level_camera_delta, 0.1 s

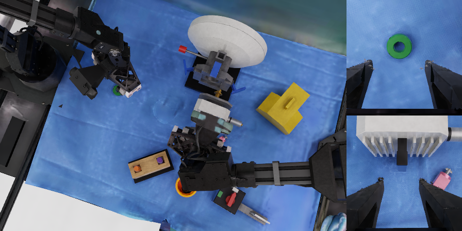R 84 825 123, 23 79 57, 93 0 -37, 35. L -157 851 272, -15 98 -14, -67 0 74, 54. Camera 911, 0 98 20, 100 0 0

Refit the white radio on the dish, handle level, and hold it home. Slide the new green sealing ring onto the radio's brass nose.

R500500502500500500501 L500500500500500500499
